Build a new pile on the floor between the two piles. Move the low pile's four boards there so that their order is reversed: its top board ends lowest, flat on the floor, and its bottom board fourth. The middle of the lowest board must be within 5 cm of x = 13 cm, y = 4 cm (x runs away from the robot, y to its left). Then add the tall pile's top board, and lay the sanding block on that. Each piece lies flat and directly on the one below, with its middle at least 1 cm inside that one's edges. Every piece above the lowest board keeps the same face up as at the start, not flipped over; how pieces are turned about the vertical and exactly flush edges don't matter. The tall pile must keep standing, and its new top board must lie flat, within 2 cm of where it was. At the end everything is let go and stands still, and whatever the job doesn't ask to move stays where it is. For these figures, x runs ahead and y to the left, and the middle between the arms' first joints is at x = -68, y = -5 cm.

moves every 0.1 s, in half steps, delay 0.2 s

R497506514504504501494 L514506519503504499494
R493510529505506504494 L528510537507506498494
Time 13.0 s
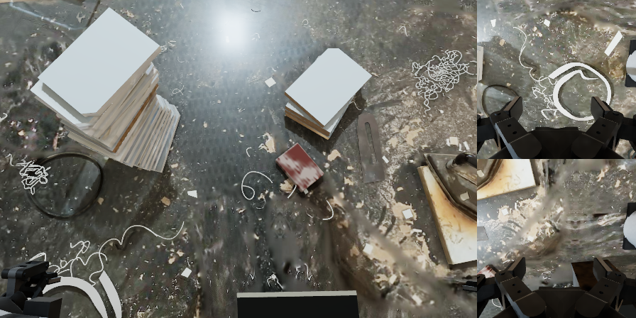C577 R588634220498600495498495400085e587545105 L436630223498600500496499400085e435546105

R486520552510510508485 L555522569512510498484
R482526568513514510488 L569528587514512497488
R479528580518516509478 L581532601515516495478
R477530581516516508486 L580532603515516495487
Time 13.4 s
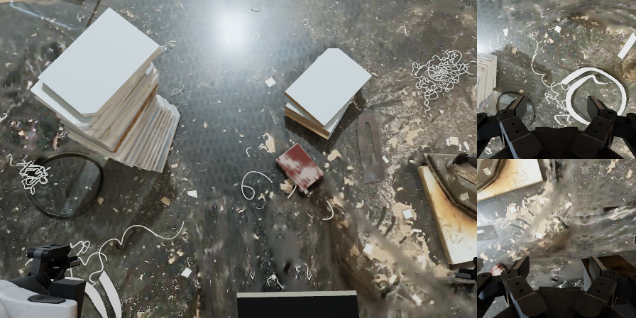C577 R587636227494600501492500400071e587543110 L444633232499600506490506401072e434543112

R478530584518516509475 L581530605517516496475
R478530584518516509484 L581530605517516494485
R478530582519516507480 L581532605516516493475
R477530581517516505488 L579532604516516493484
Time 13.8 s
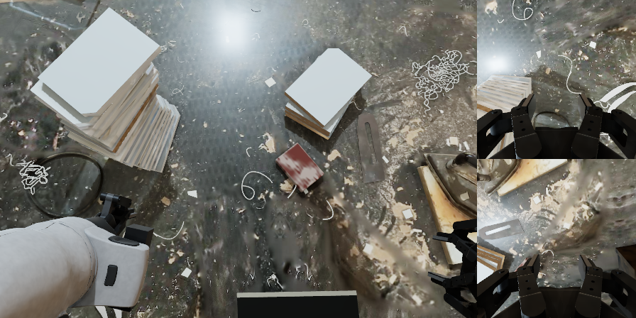C577 R583642244489598515480512403046e588539123 L460640253504598518478518404050e436538132

R477532581518516503479 L581534605516518493482
R478534582516514502489 L582534603516518491491
R478534582516514502483 L580536603514516491484
R480532584517516500490 L579534604514516491492
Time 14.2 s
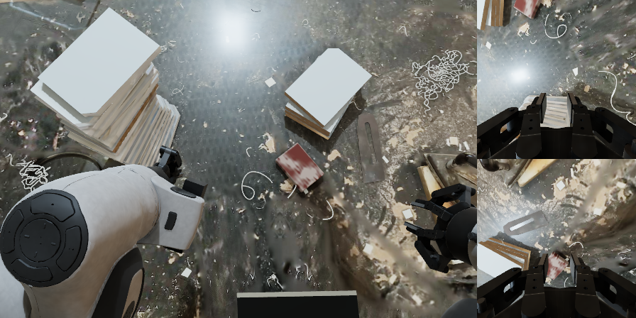C577 R578648260488595529468524408026e587538138 L477646274511595529467531411024e440539155

R478534582518516498487 L584536604514518491488
R479536580517516496494 L581536605515518489495
R481538581515516495491 L580538603515516489492
R484534578513516494500 L579538604515516489500
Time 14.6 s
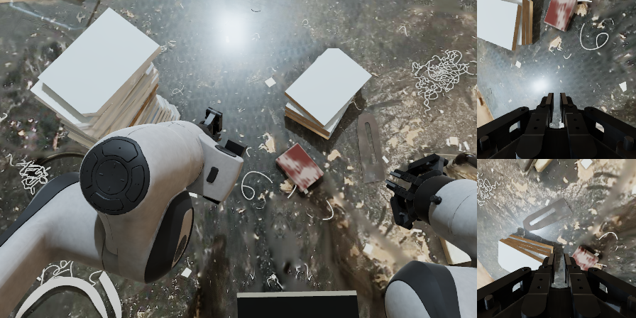C577 R574655277492591542458535416009e586539156 L494654296521590537459543420008e445547176

R492522548509510495500 L547524561509510495500
R492520548509510495500 L548524564507510492500
R492512531506508496500 L527508534504508495500
R485528554509510493500 L553524566508510490500
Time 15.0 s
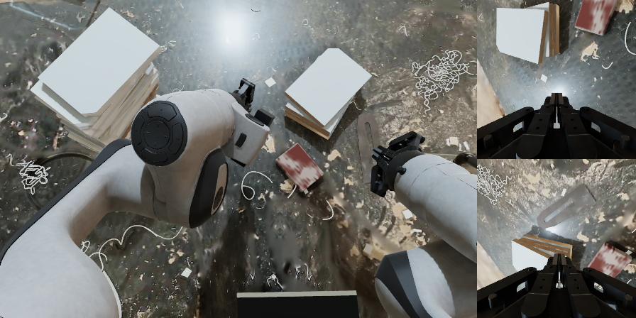C577 R571661290499587549452543424003e585544172 L507661312530585542454552428003e449559194

R486534568510514491490 L564538583510514491490
R481540585513516488497 L586542609514518486498
R478542582513516490498 L579546604511518487498
R486534574513516490499 L570538596511516489500
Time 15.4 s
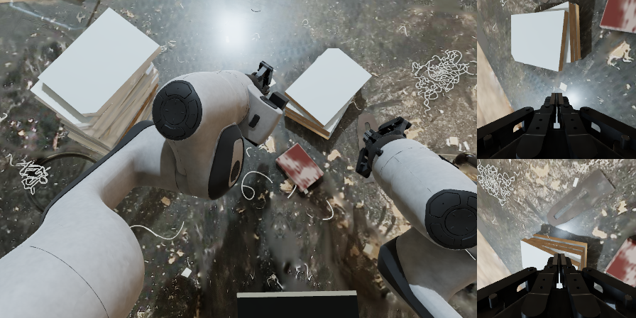C577 R569667301508584554448550431002e577550181 L519666326539580545451559436002e451571204

R492524557510512491499 L558524572508512490500
R494518543505510493499 L547518555506510491500
R497508518501506496499 L522510526503504497499
R500502506 L505500510
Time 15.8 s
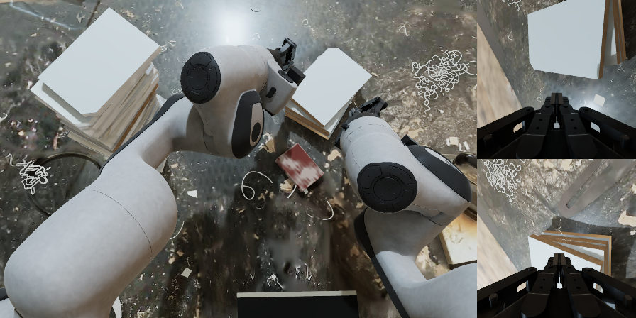C577 R565674315519579559445558440001e563560191 L532673343550574546450567446002e454594216

hold
hold
L498504499
hold
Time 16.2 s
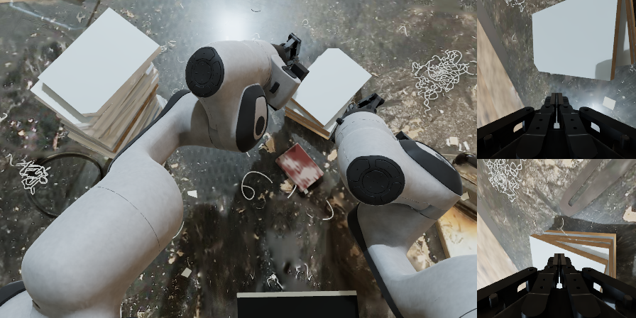C577 R565674316521578559444559441001e561562192 L534673345551573546450568447002e455599218

hold
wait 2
R509514510 L510514508
R516530519 L519530516
R521550530 L529548524
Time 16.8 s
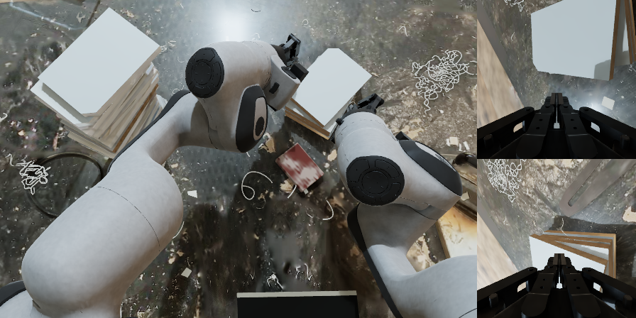C577 R565674316521578558444559441001e561563193 L534674345550573546450568447002e456600218

R518558531 L528554526
R506550522 L519546518
R499540513 L510538508
R492522510 L508522497
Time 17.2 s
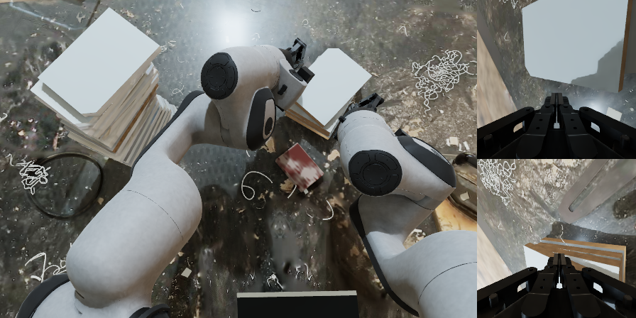C577 R569684321521578558444559441001e560570199 L539684349550573546450568447002e461613218

R490514513 L509512493
R488504515 L513502490
R487502512 L511502489
R489486511 L509486488
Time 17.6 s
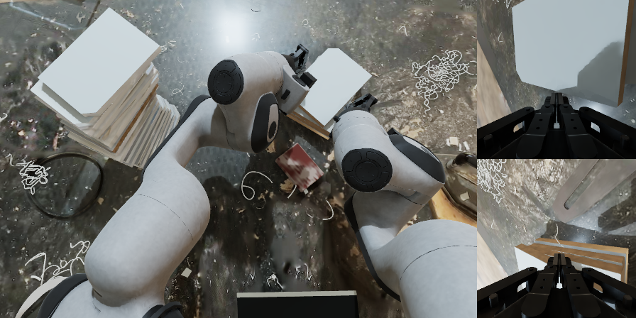C577 R568689323521578559444559441001e558574201 L541689349550573546450568447002e463619218

R487472510 L511472487
R487454510 L513458488
R486446507 L513456488
R485466505 L513478488
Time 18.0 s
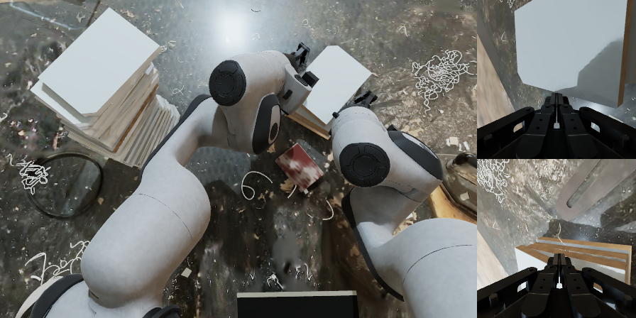C577 R568686324522578558444559442001e560573201 L541685348550573548450569447002e463615218

R485486505 L513496488
R486498507 L513508488
R486496507 L513504490
R487490510 L514498493
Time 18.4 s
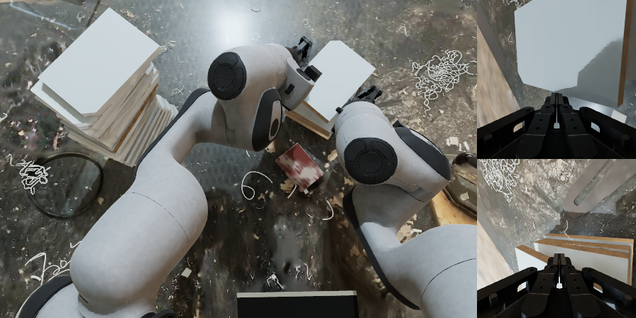C577 R568682324522579558444559441001e562569199 L541680348550573547450568447002e462611218

R487492510 L514500491
R487492510 L514500491
R488492508 L514500491
R486492507 L514500491
R486492507 L513500490
R486492507 L513500490
R486492507 L513500490
R486492507 L514500491
R473492513503488503499 L494500487496494499499
R459492516503480503499 L474500485496486499499
R439494523501472503499 L444500478498476499499
R430494524500468500499 L433498474498470499499
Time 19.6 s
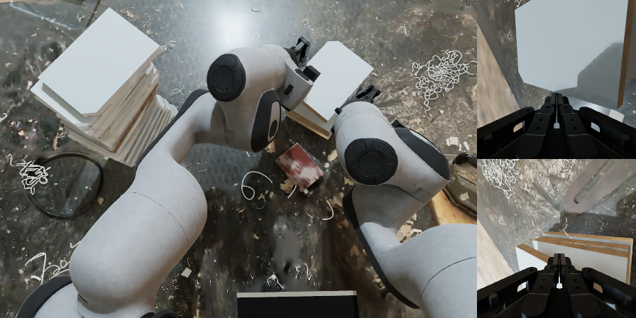C577 R566682324520578559447559439001e562570200 L538681348548573549452568445002e462608217

R424494528499464502499 L426498471500466500499
R427496527501464503499 L432498471500466500499
R426496529501464503499 L435498474501466498499
R422496529501464503499 L434500476500466500499
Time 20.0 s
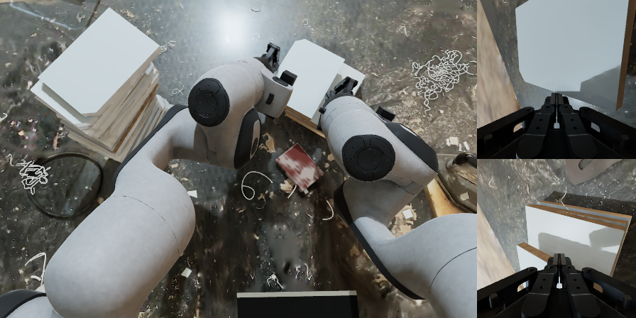C577 R555681327508579561460559429001e566571202 L523681346537573557464568436002e459596216

R417494530499464502499 L434498476500466500499
R419494530500466500499 L439496476500464500499
R417496530500466500499 L440496477500466500499
R412496528499464502499 L438498478500466500499
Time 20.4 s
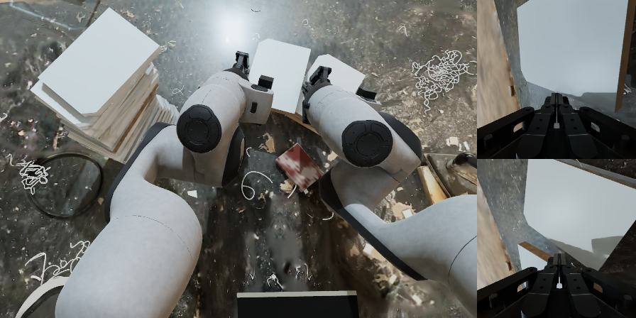C577 R540681333491579561482559421001e576576208 L505681342519573566484568429002e466586209

R414494528499464504499 L442496479500466500499
R414492528499464504499 L445496481500466500499
R412500528499466502499 L447504481500466500499
R409506529499466502499 L446512485500466500499
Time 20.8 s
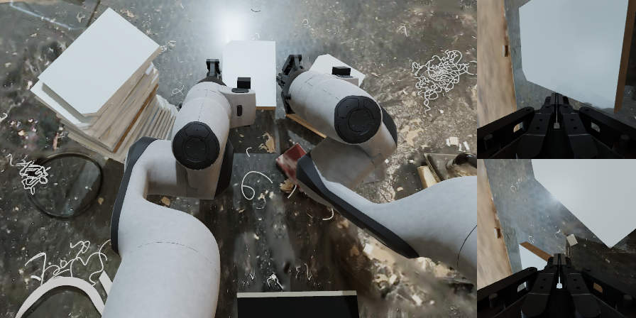C577 R526681339477579556503559419001e583586214 L489680338501573568502568427002e475584203

R425532522499474502499 L463538490500474500499
R444554517499480504499 L481558493500482500499
R467562506501490503499 L500570500501492498499
R477556504501496503499 L507564505
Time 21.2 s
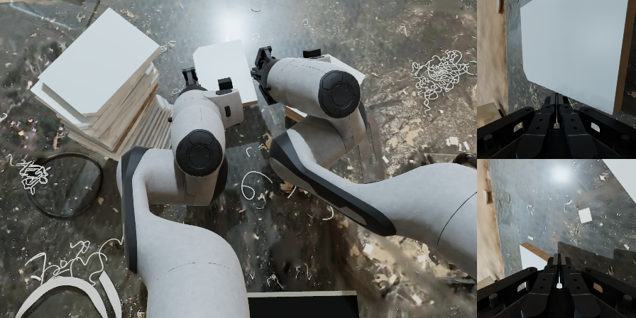C577 R512687343467580550520558421001e584600219 L477686335485574566518568429002e484588199

R486536503 L515544506
R485526500 L515532506
R491514501 L512520503
R496510500 L508514501
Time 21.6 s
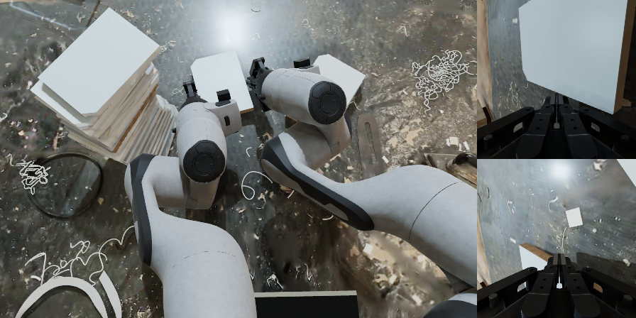C577 R510699344465580549522558422001e581610221 L475698334483573566520568429002e486597201

R503500503 L498506499
R512498507 L488504497
R512498507 L489504496
R509496506 L493502495
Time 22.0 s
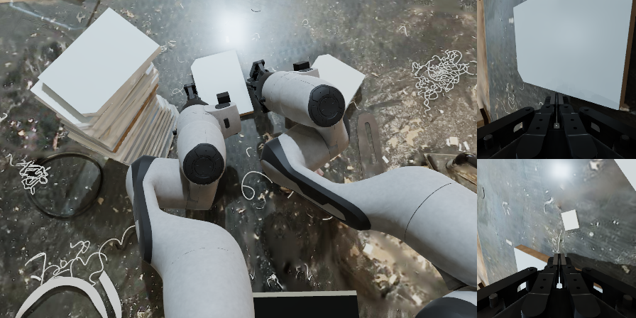C577 R511701344465579549522558422001e581612221 L475700334484573566520568430002e485598202

R497494501 L503502497
R497494501 L503502497
R503496503
R503496503
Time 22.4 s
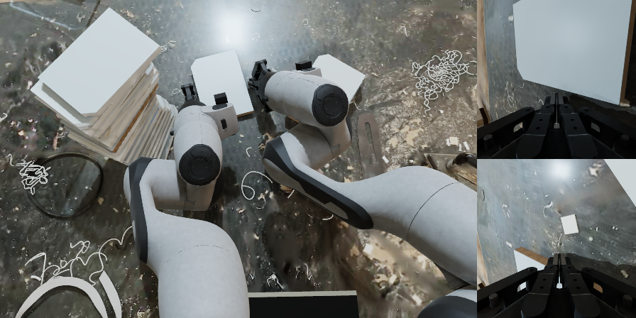C577 R511701345464579549522559422001e582613221 L474700334485573567520568430002e484598203

R502496501
hold
hold
hold
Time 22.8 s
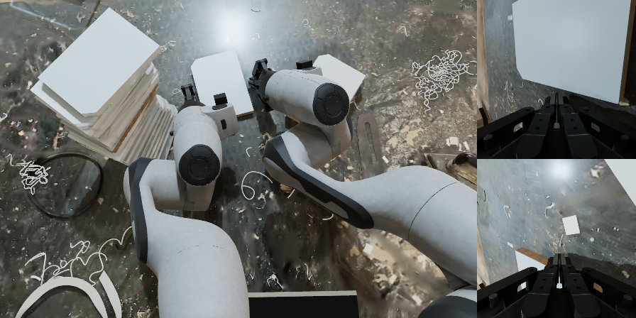C577 R512701345464579549522559422001e582612221 L474701334485573566520568430002e484597203

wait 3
R500476500 L500478500
R500454500 L500454500
R505416498 L503416499
R511398494497502501499 L506396496500502500499
R551418473499518502499 L543416495500518500499
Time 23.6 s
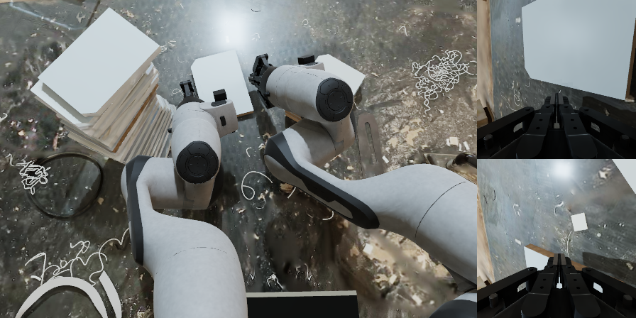C577 R512694345464579550522559422001e583607220 L474694334485573566520568430002e483593202

R589448455499530502499 L572446496499532502499
R614488440502538501499 L595484503500540500499
R612498439501540503499 L598498507501542498499
R603498440502542501499 L601502510501542496499
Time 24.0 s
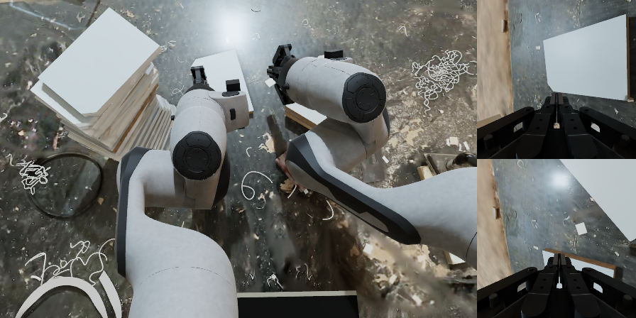C577 R525679340471579554509558419001e587587215 L485678334495574568508568427002e479581198

R598496442502540501499 L601498510501542498499
R596498443502540501499 L605500511501542498499
R595500445501542503499 L610502511499542497499
R584498449502540501499 L601504516499542497499
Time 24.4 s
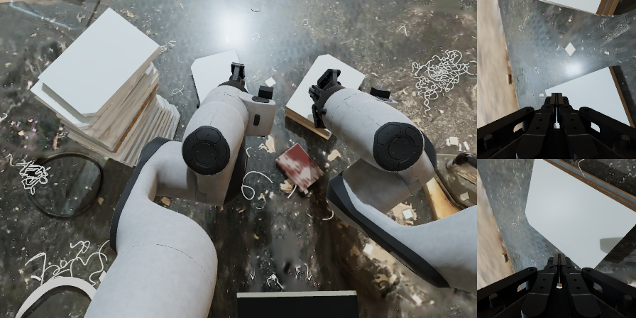C577 R548679328488579560485558420001e580571205 L507678335517573566485568428002e470581204

R577496453502536501499 L599504516498540499499
R558496467504528501499 L578502514499530497499
R544498476504520501499 L561506509499522497499
R518496492502510501499 L528508505500510500499
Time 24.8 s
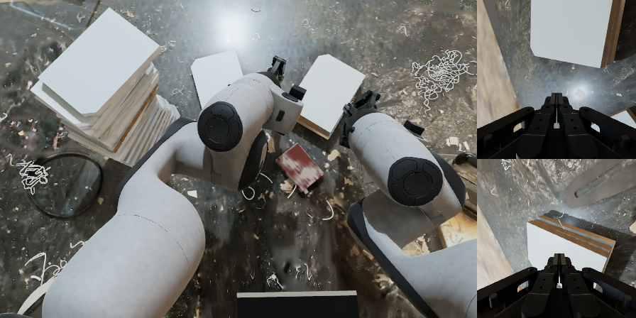C577 R566679318504579561463558428001e569564198 L528677337536573558466568435002e462586211

L505506504
R496496505 L497504501
R499498504 L501504498
R497498503 L499506497
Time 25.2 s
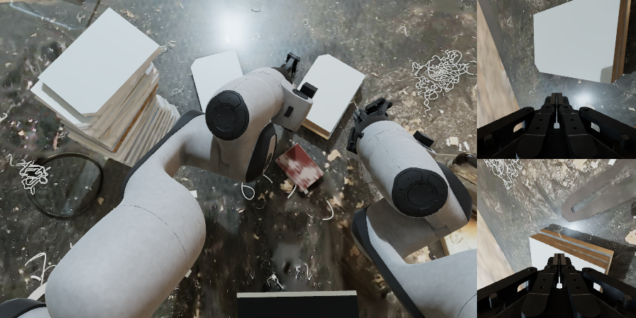C577 R570679315508578561458558431001e566564196 L533677338540573555462568438002e461591213

L498506499
hold
hold
hold
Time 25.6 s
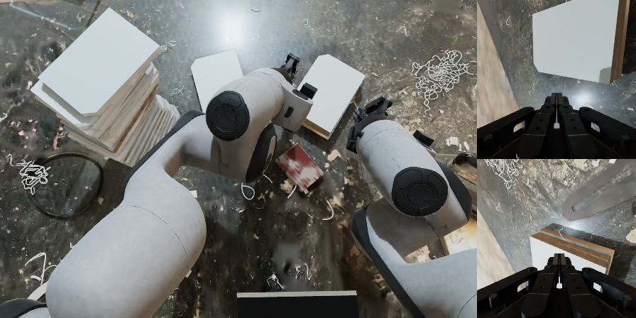C577 R570678316507578562458558431001e566564196 L533678338540573555462568437002e461591213

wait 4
R505514510 L506514511
R509530521500502500499 L513530522500502500499
R510550530 L518550531
R506556533502504501499 L520556531501504498499
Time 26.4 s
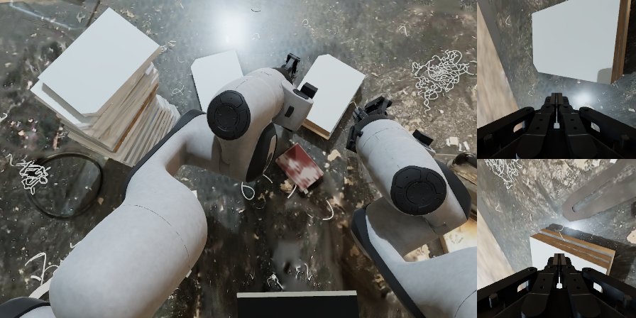C577 R570680317508578561458558431001e565565197 L534679339540573555462568437002e462593214

R502548522 L516548519
R497540512 L509538510
R493522506 L507520498
R490512509 L514510493
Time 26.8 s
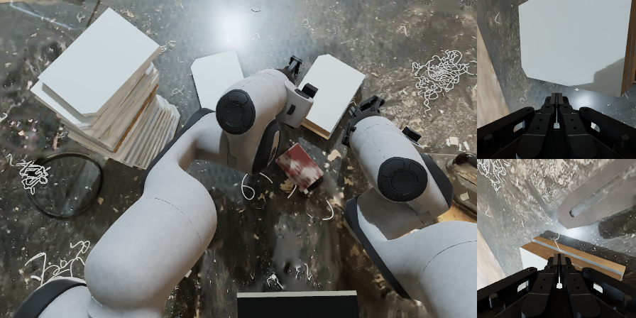C577 R571690321509578561456559432001e564574203 L537690343541573554461568438002e464607217

R487502512 L516504491
R485500511 L514502491
R486486507 L512488492
R484472507 L513474490
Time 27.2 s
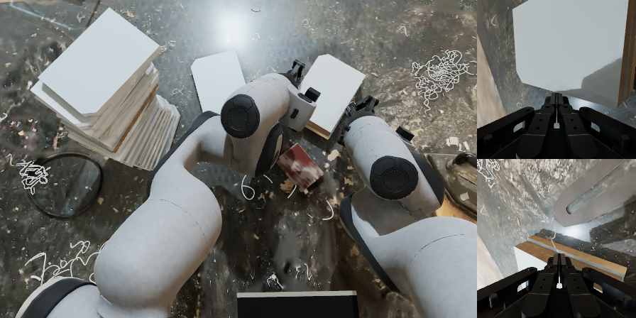C577 R570693323509578561456559432001e562577205 L539693343541573555461568438002e465609216

R485454505 L513458490
R486446503 L513452488
R486466503 L513472488
R486488503 L513494488
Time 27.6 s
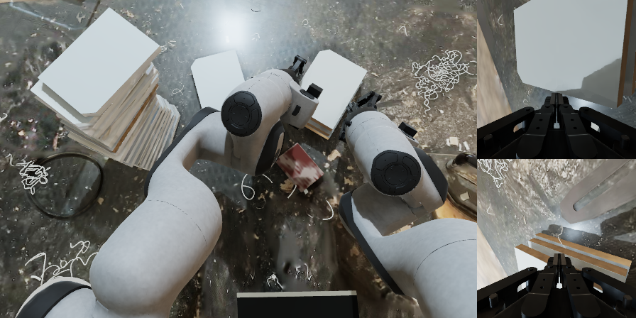C577 R570689324510578561456559432001e563574204 L539688343541573555461569439002e465606216

R483500504 L513506490
R485496505 L514502491
R486490507 L514496493
R485492505 L514498491
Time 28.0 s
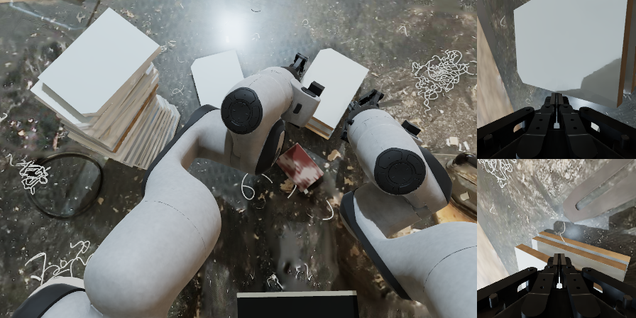C577 R570686323510579561456558432001e564572202 L539685342540573555461568438002e465603215

R485492505 L514498491
R485492505 L514498491
R485492505 L514498491
R485492505 L514498491
R485492505 L514498491
R485492505 L514498491
R485492505 L514498491
R468492511501490503499 L494498489498494499499
R450492517502482501499 L471498486498486499499
R428492525501474503499 L443496482500476500499
R416494527502470501499 L429496478501470498499
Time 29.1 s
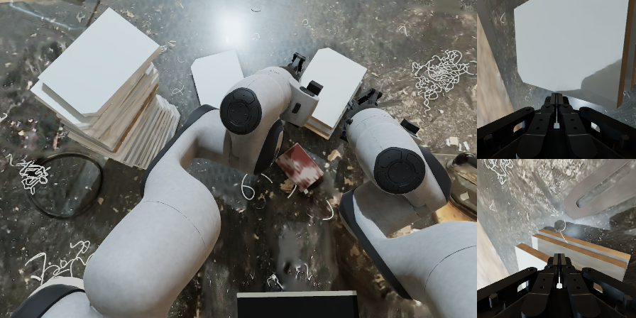C577 R568686324508579561459559430001e565572203 L536685343538573556463568437002e465601215

R408496532501466503499 L421496477501468498499
R408496532499466502499 L423496478500468500499
R406496532499464502499 L425496479500466500499
R406494532500466500499 L428494480502466501499
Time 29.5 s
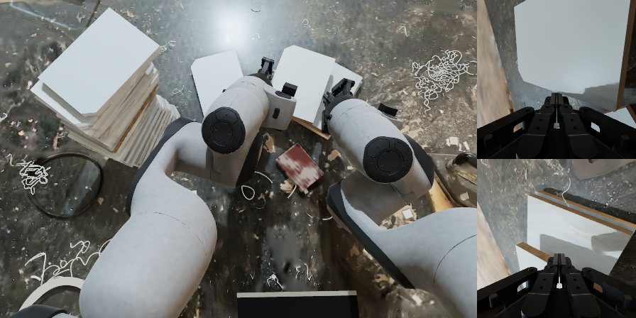C577 R553685329496579561475559423001e571575206 L518685341525573563478568430002e468592211

R401498532502466501499 L426498480502466501499
R399498531499466502499 L426498481500466500499
R399496533499466502499 L429494483501468498499
R399494531499464502499 L432494486501468498499
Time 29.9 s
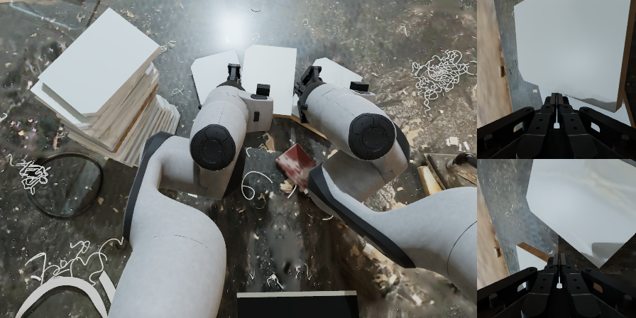C577 R536685335482579558495559419001e579581211 L499685338507573567496568427002e475587205

R397502528501466503499 L432502486500468500499
R397510526501468503499 L436510488500468500499
R423532521499476502499 L460532493502478501499
R441548513499484502499 L477548498502486501499
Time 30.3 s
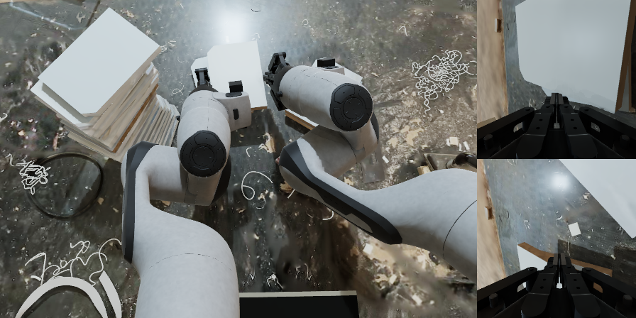C577 R518686342470579553515559420001e583594217 L482686335491574567514568428002e481587201

R466542504501492503499 L500546500501494498499
R477526499 L507530503
R487506499 L510510502
R492506499 L504510500
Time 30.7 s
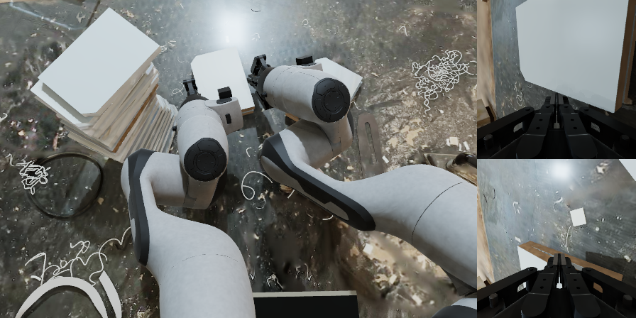C577 R511695344465580550522558422001e581607220 L476695334483574566520568429002e486594200

R499504502 L494508498
R509500504 L484504496
R509496504 L487500495
R504498501 L491502494
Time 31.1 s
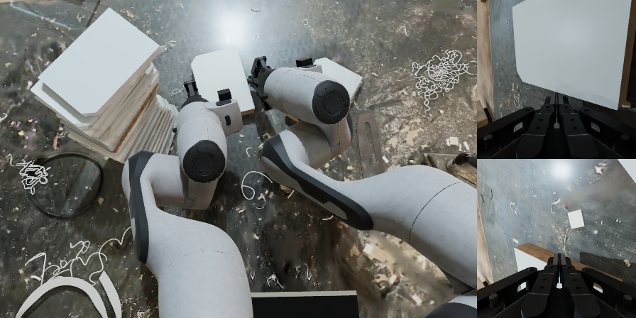C577 R511697344465579550522559422001e581608220 L476696334484573566520568429002e485595201

R494498498 L501502496
R494498498 L499502497
L496500499
L496500499
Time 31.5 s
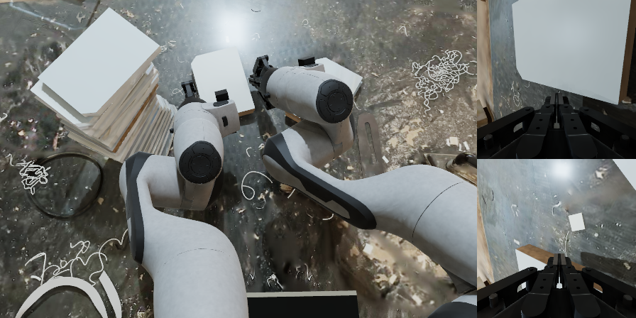C577 R512697345464579550522559422001e582608220 L475696334485573566520568429002e484594202

L496500499
hold
hold
hold
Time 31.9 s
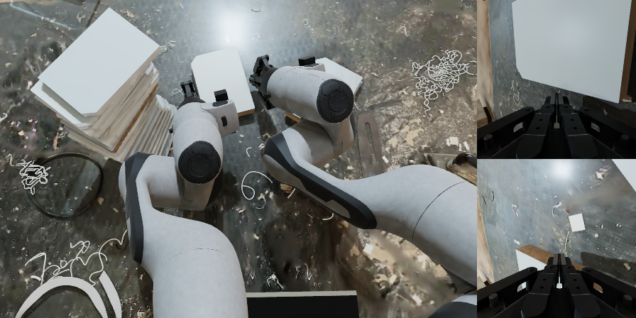C577 R512697345464579550522559422001e582608220 L474696334484573566520568429002e484594202

hold
R500480500 L500480500
R500460500 L500460500
R523436490498508499499 L519436501500508500499
R547430480497516501499 L537430499500516500499
R585454465498526499499 L568454503500528500499
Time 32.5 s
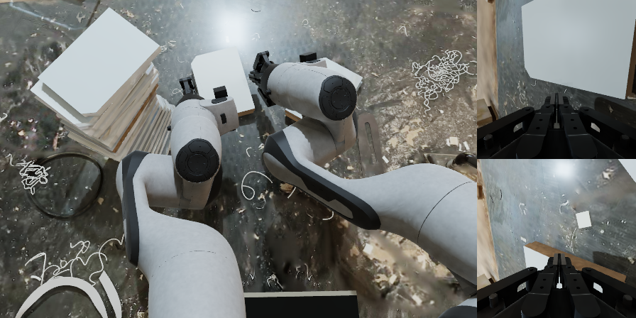C577 R512691345464579550521559422001e583603219 L475691334485573567519568429002e483591201

R602482454499534502499 L581482506498536499499
R606504449500538500499 L594502513501538498499
R597500450502536501499 L595502516501538498499
R592498452502538501499 L599502516499540497499
